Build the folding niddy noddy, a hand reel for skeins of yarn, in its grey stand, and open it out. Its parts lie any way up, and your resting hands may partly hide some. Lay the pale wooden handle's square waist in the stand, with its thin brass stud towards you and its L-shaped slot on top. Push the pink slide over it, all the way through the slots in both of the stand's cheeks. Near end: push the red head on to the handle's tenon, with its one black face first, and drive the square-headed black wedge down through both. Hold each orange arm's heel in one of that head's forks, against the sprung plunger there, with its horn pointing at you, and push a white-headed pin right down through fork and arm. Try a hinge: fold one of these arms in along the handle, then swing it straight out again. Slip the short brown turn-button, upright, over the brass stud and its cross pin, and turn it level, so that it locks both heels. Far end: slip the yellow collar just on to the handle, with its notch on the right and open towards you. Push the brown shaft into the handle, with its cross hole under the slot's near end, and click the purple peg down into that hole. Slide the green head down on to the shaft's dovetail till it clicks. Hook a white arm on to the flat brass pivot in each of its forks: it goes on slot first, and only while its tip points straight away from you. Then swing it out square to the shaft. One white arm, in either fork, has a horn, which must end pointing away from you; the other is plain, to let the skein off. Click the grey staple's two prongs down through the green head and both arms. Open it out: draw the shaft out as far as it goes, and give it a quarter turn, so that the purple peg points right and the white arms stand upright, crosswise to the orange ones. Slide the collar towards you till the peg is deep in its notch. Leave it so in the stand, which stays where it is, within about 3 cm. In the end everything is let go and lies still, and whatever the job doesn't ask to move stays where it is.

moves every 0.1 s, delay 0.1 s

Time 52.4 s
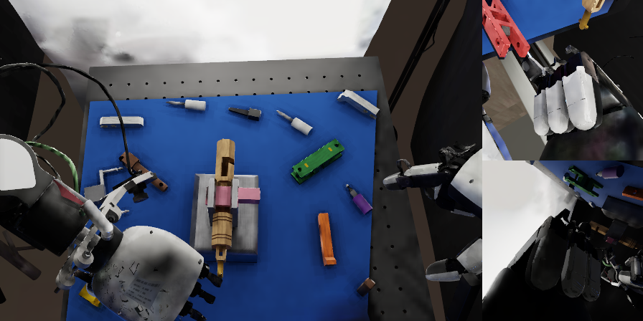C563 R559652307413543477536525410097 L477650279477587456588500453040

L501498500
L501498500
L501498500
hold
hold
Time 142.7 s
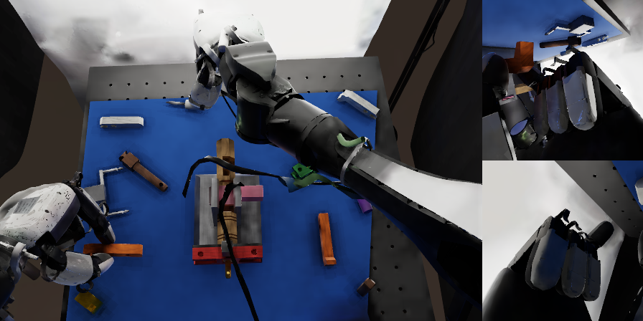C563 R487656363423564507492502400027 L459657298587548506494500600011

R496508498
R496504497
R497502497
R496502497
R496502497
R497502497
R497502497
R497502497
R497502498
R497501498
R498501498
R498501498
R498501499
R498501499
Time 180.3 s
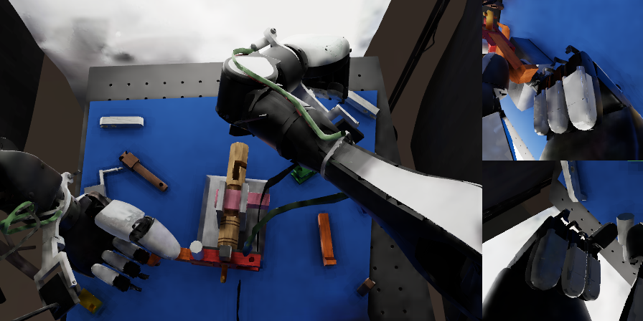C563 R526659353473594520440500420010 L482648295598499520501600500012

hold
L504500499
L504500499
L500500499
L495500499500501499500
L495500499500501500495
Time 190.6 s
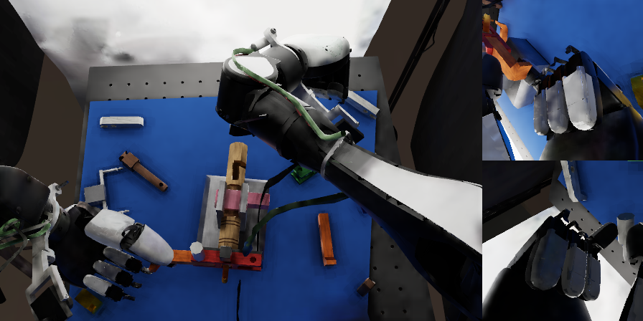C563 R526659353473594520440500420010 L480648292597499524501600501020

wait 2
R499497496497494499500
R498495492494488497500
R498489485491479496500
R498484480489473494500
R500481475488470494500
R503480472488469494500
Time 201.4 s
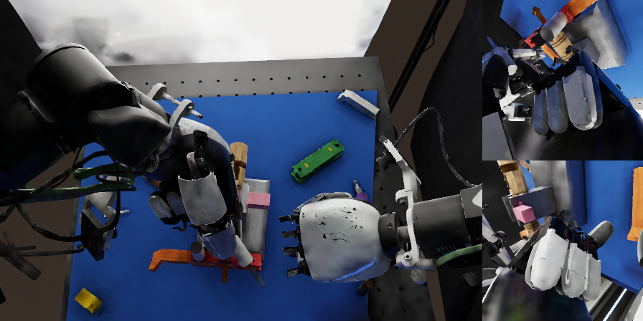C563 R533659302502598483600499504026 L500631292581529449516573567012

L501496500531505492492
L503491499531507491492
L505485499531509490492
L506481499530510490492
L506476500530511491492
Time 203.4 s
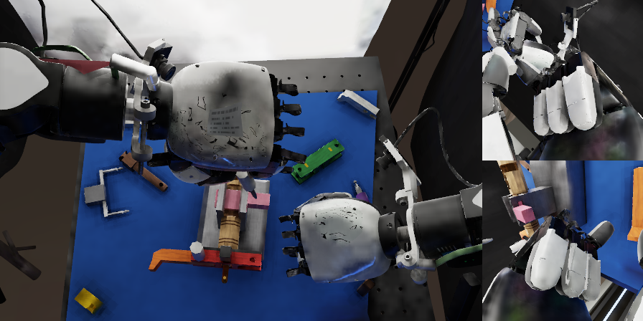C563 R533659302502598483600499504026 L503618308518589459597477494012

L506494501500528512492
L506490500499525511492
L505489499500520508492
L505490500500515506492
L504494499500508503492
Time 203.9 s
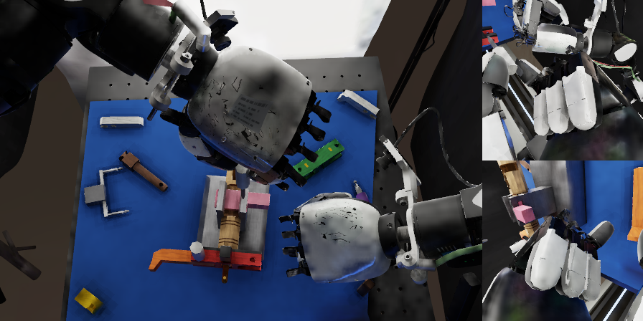C563 R533659302502598483600499504026 L504616308485589457589494456012

L503497500500503501492
L502499500
hold
hold
hold
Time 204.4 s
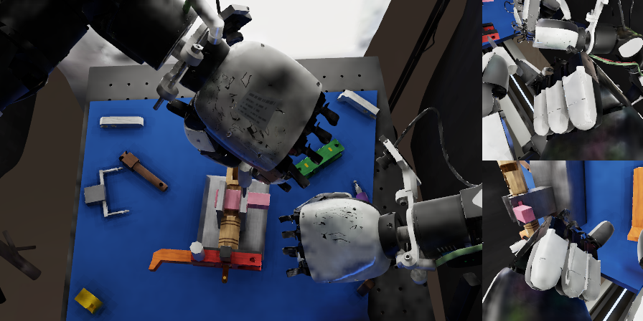C563 R533659302502598483600499504026 L504615308481589458587496452012

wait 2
R500509501
R500518503
R500523501
R499522500
R499518499
R499515498
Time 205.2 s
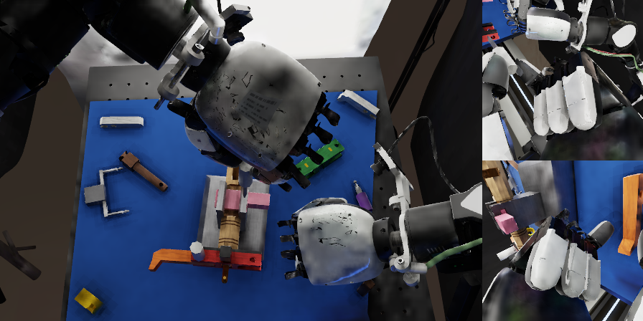C563 R533666303501599483600500505026 L504615308481589458587496452012

R500509498500500500472
R500504499500500500472
R500501500500500500485
R500501500500500500494
R501501500500501500494
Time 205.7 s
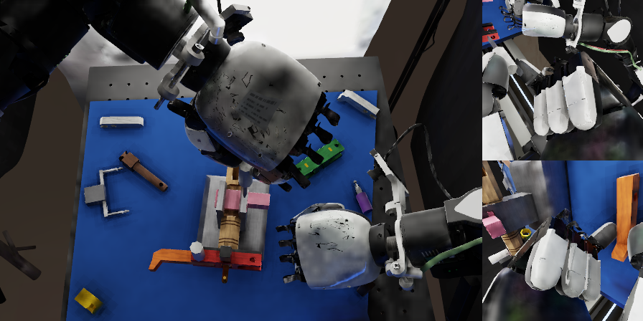C563 R533669303501599483600500505011 L504615308481589458587496452012

R501501500500501500494
R500488499
R500475499500499500494
R501471500
R501470504
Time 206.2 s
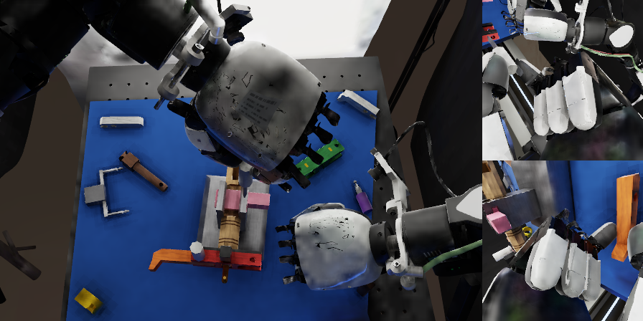C563 R533665302502598481600499505011 L504615308481589458587496452012

R503482504
R501491503
R501497501
hold
R501498501
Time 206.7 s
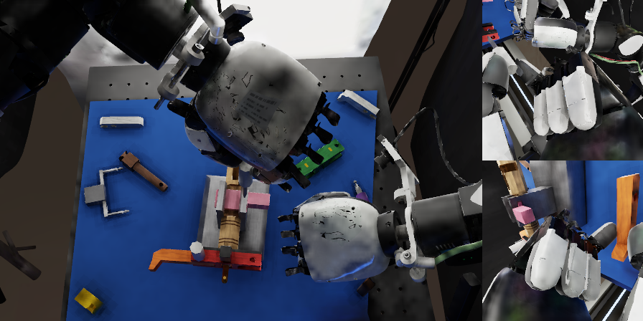C563 R533659302501598482600500505011 L504615308481589458587496452012

R501498501
hold
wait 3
R499502499506500499494
R498504498512499497494
R499504492517498494494
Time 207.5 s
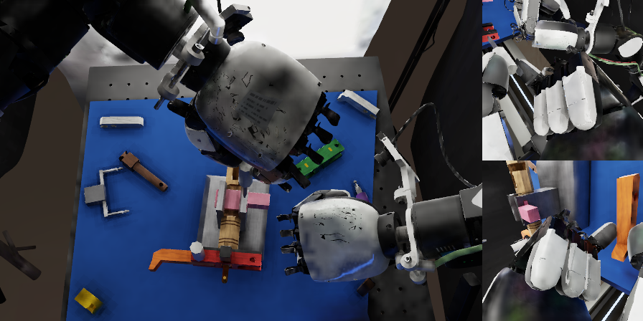C563 R532658304501599490600499507011 L504615308481589458587496452012

R500504489521496493494
R500501486522495491494
R502500485521496489494
R499498486521495487494
R498499484518494486494
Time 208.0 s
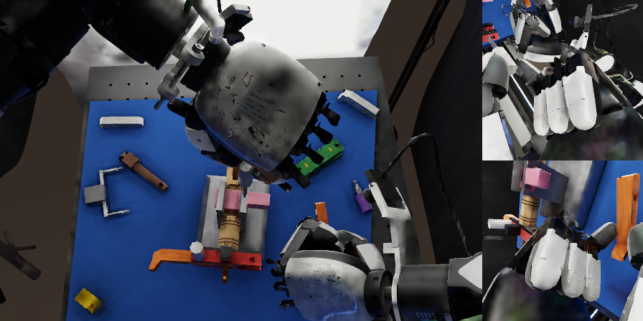C563 R531657301513594532598482513011 L504615308481589458587496452012

R496499486517492484494
R496499489517492483494
R495499491516491481494
R495501490513490480494
R496505488509493480494
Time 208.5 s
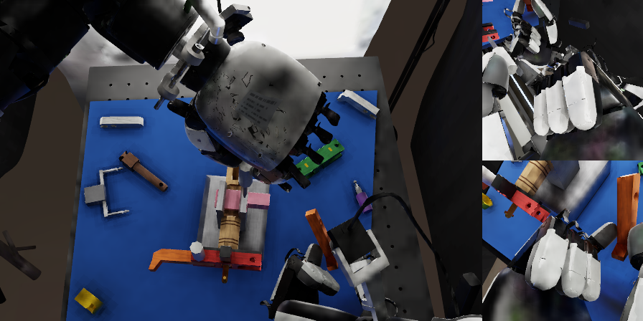C563 R530654298530569566585449515011 L504615308481589458587496451012

R495503490511490479494
R493501491511489478494
R493499491510489478494
R494499491509489478494
R495499490508489478494
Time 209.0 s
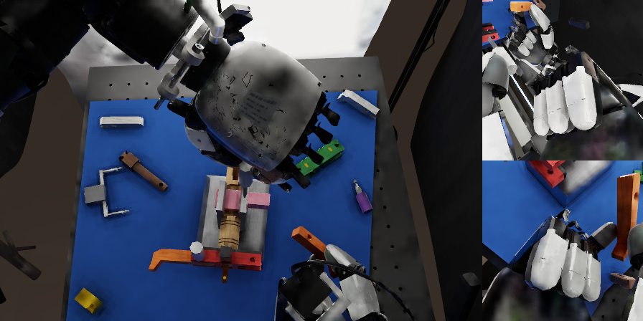C563 R530654295538540584556418513011 L504615308481589458587496451012

R495497490508489478494
R495495490508489478494
R495493490509489477494
R495492491509489477494
R494492492507491480494
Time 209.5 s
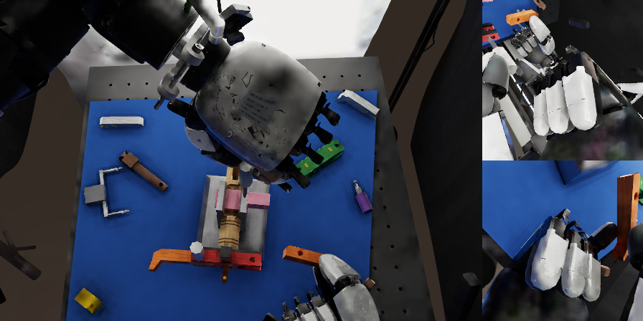C563 R529651292530511595517402505011 L504615308481589458587496451012

R494492493506492483494
R490496496504495490494
R487499499502499496494
R488501499
R493501499
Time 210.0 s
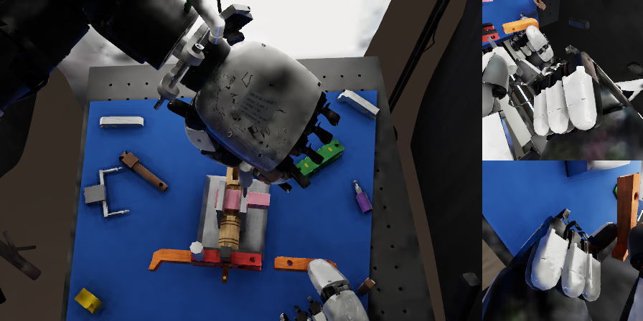C563 R526648290523498597497400498011 L504615308481589458587496451012

R497501499
hold
hold
R499500499500501499494
R498500499499502498494
R497499498
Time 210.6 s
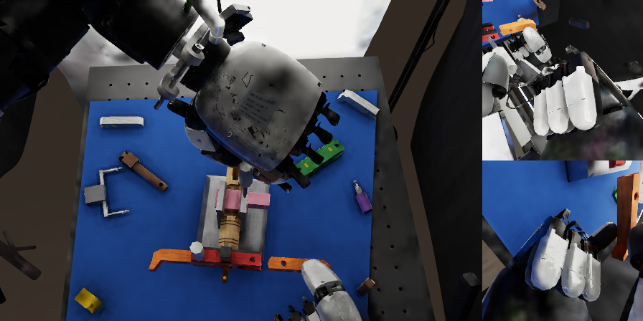C563 R525648290523497597497400498011 L504615308481589458587496451012

R495499498500502498494
R495499499
R493500499
R493500500
R494501500
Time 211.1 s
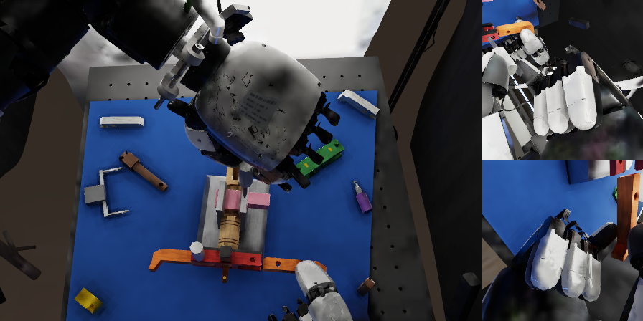C563 R523648289525497597494400498011 L504615308481589458587496451012

R493500500
R491500500
R493500500
R496500499
hold
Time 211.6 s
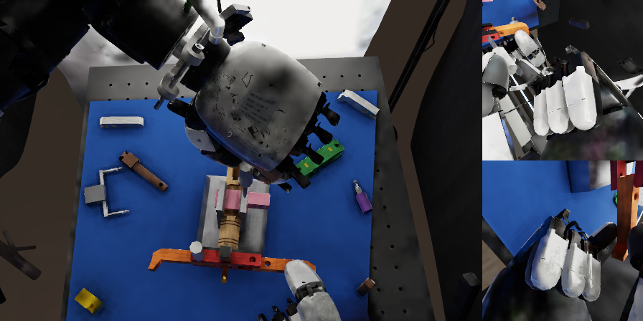C563 R520648289525497597494400498011 L504615308481589458587496451012

hold
hold
R495500500
R490500500
R487500500
R487500499
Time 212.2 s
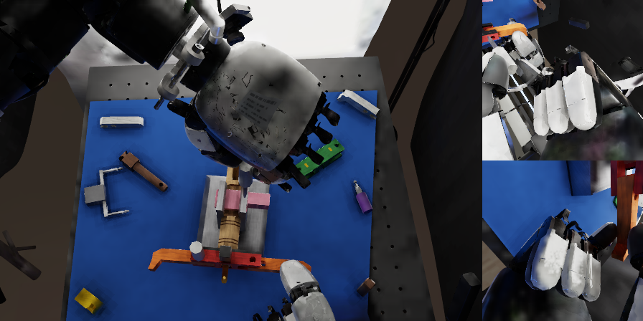C563 R518648289526497597494400498011 L504615308481589458587496451012

R489500500
R491500501499500500494
R494500501
R495500500
R495500500
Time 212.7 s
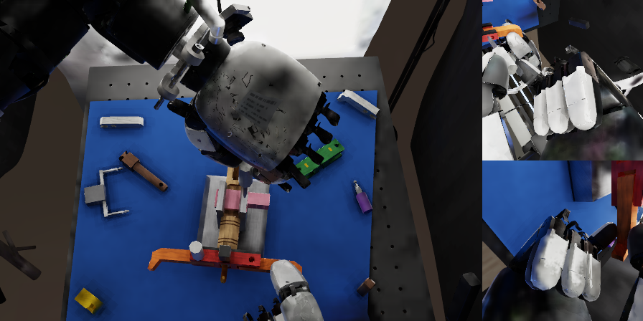C563 R516648289527498596493400500011 L504615308481589458587496451012

R495500500
R496500500
R496500500
R496500500
R496500500
R498500500
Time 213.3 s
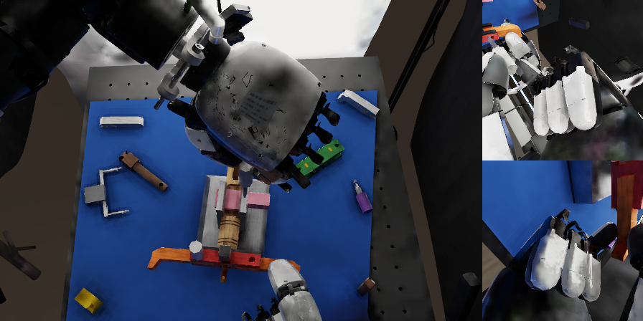C563 R515648290527498596493400500011 L504615308481589458587496451012

hold
hold
L500505491502506499492
L499511483503511498492
L499517470504519497492
L499522463506524497492
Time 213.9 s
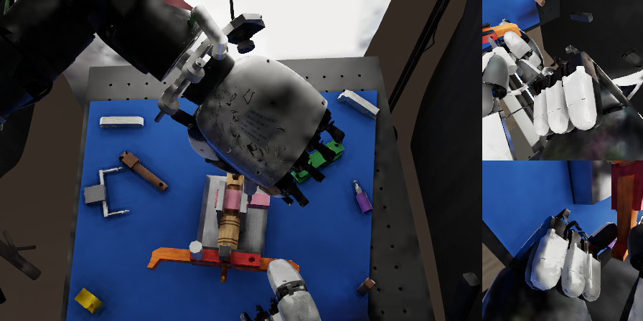C563 R515648290527498596493400500011 L506616304479591465581496442012

L498522464505522497492
L499518469504519498492
L499517482502510499492
L499517492501504500492
L499511498
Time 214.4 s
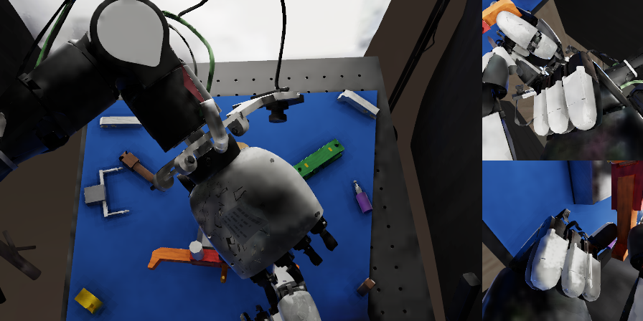C563 R515648290527498596493400500011 L506625291475594479560498420012

L499505500
hold
hold
hold
L500501501500499499492
L501502502500498498492
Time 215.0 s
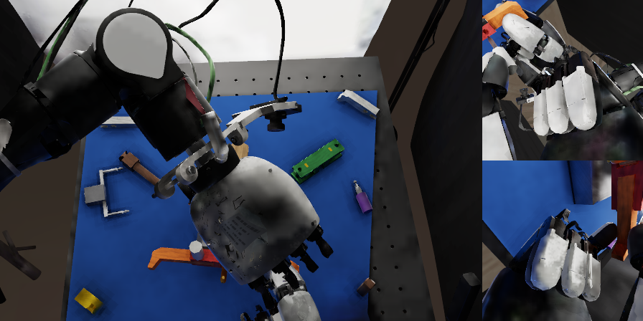C563 R515648290527498596493400500011 L506628291474594479560499420012

L500502502
hold
L500503500
L500504500
L501505499
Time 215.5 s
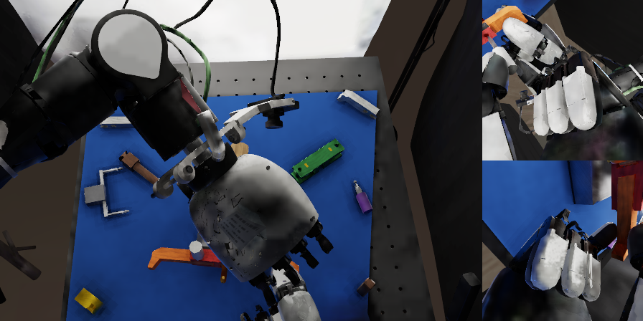C563 R515648290527498596493400500011 L506628292476595479562498421012

L502505499500501501492
L501506500
L500507500
L500509500
L500509501
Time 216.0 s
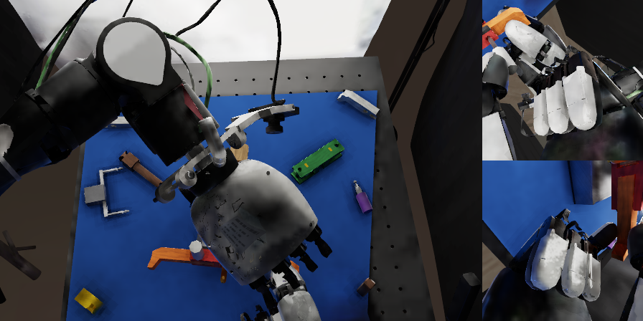C563 R515648290527498596493400500011 L506631292476595479561498421012

L500506501
L500503501
hold
hold
L500508501
L499514502
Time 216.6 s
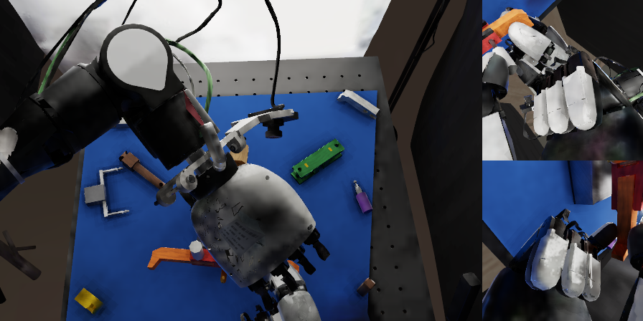C563 R515648290527498596493400500011 L506633292476595479561498421012

L498518502
L498521502
L498515502
L497508502
L497508501
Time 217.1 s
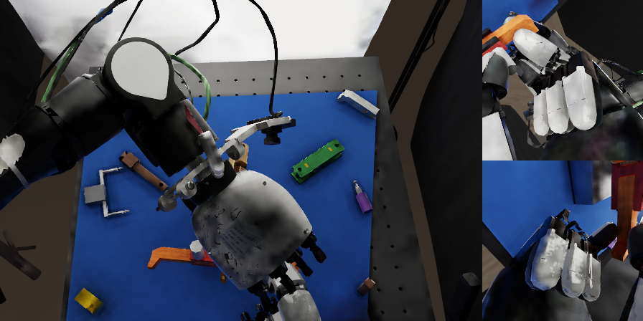C563 R515649290527498596493400500011 L506637292477595478561496421012

L497508501
L497508501
L497508501
L497507501
L498507501
L498507501
L497506501
L497506501
L498505501
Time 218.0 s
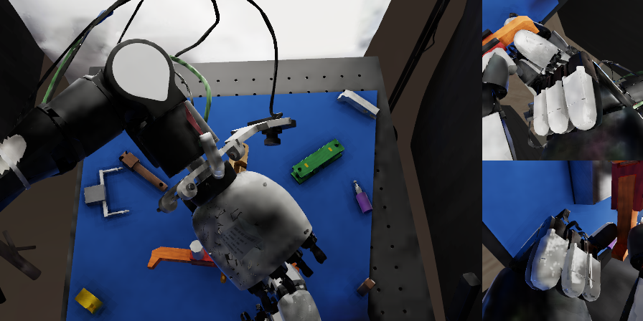C563 R515649290527498596493400500011 L506637292478595478561496421012

L498504501
L497503501
L497502501
L497502501
L498502501
L498502501
L498502501
L498502501
L498502501
L498502501
L498502501
L498502501
L499500500
L500498499
L500498500501500501520
L500498500500500500520
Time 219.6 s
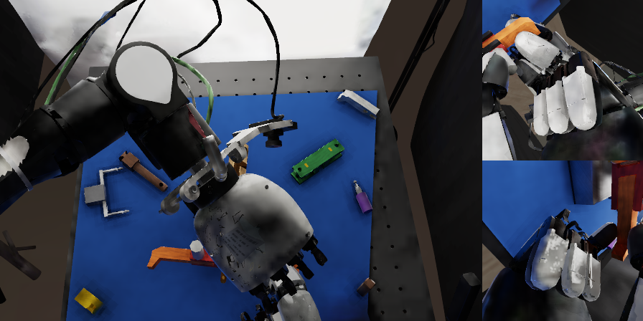C563 R515649290527498596493400500011 L507638292476595479561498421012

L500498500500500500516
L503495499499500499509
L504491499499500497506
L504491499499501497505
L504493499499500498505
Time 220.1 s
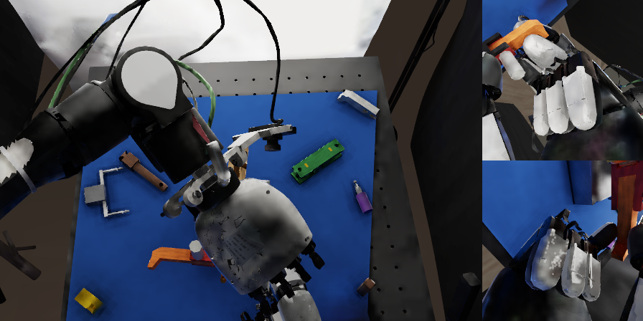C563 R515648290527498596493400499011 L506640292473594480561500421021

L503495499
L502497499
L501498499
hold
hold
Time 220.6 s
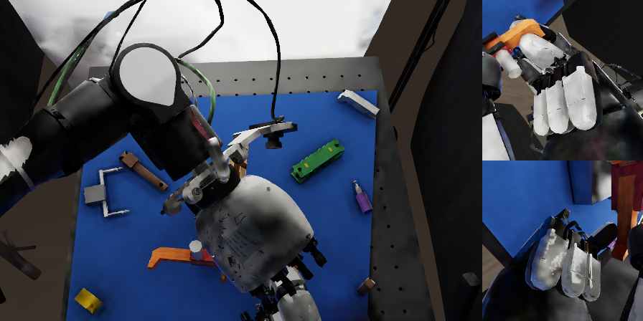C563 R515648290527498596493400499011 L506639292475595480561499421022

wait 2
L499486500
L498473500
L488466501503502499508
L476467501506503500508
R500501500500500499520 L451489499510502501513
R500500500500500500520 L433509498513502501511
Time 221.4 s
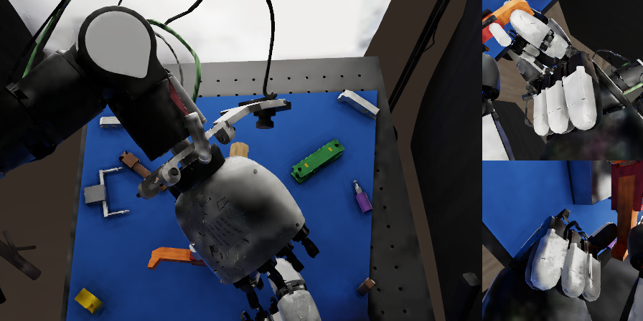C563 R515648290527498596493400499011 L501627292475596485559503419025

R499500499500499500515 L425530493510497502515
R503501499500500499509 L426540489506493502513
R508502486500501498507 L433547484500487499517
R511502473499501499505 L437550482496482496514
R509503472499499507506 L439544485494477494513
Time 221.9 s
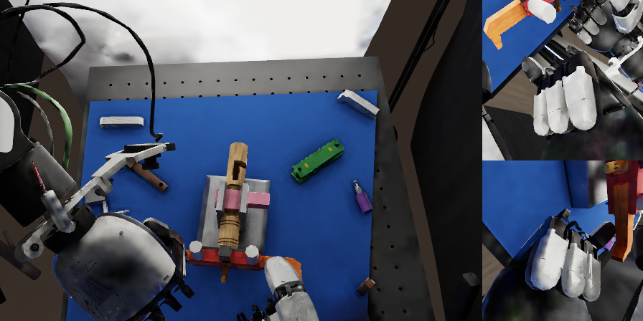C563 R515647288526496596495400497020 L473642288478597496564511424039

R506502478500497516505 L440535489493475495509
R503499488499495522506 L453525495495481498507
R505498495498495524505 L464519498498487500506
R504497498495493524506 L481510500499494500505
R503498496493490522505 L492505499499497501500
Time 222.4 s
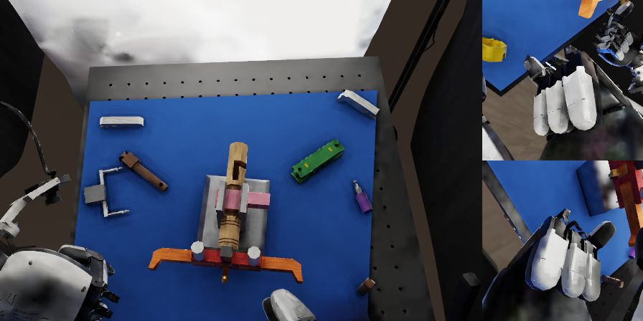C563 R513647279518508598530405502022 L453655284490599486583500444046

R506503494489489518506 L497502500
R508508493486488515505
R515514493482490511506
R519517492480490509505
R527518498477494507506
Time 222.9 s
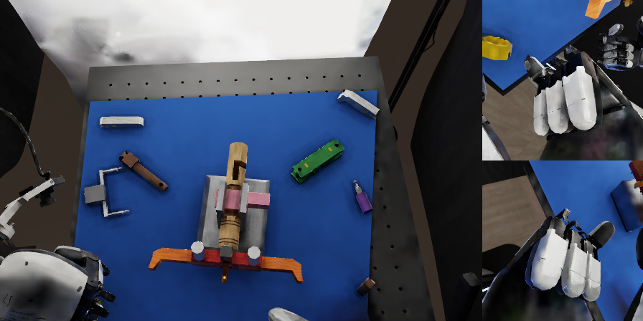C563 R512649273491536593555424534024 L452655284490598486583500445046

R531519501475496506505
R535514512475502507506
R536509518476504508505
R535500527478507511506
R534494534480509514505
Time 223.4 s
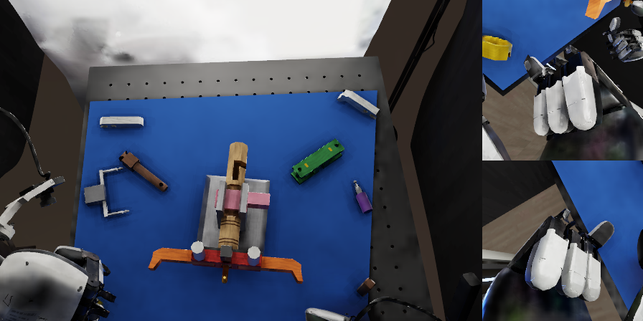C563 R523656274479569569564456563026 L452655284490598486583500445046

R535488541484509518506
R536484545487509520505
R540493530490503517505
R542502513493497515500
R532514495494494507500
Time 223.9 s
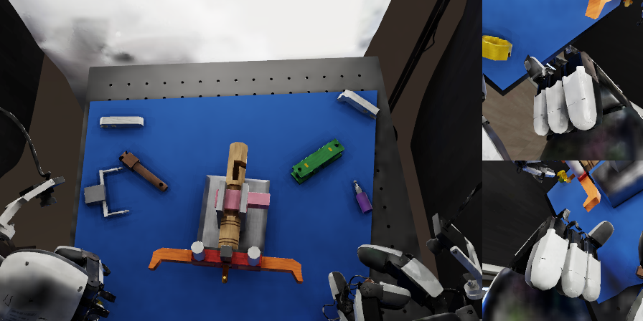C563 R539649291462575554577494563028 L452655284490598486583500445046

R520520487495494501500
R508513489497496500500
R502507494
R500502498
hold
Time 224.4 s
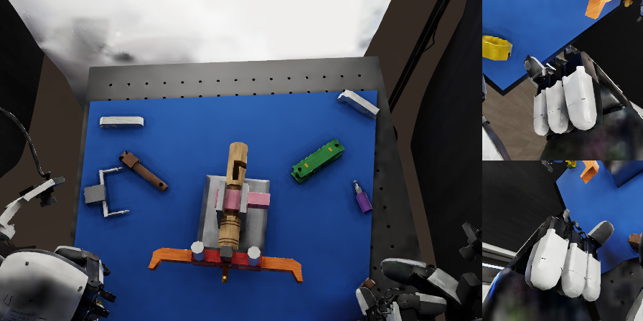C563 R545654288456577547572500569028 L452655284490598486583500445046

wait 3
R502511501500501499500 L502510499499501500500
R503521503500502499500 L504520499499502499500
R501526501 L503524499
R499525499 L502523498
R498520498 L501518499
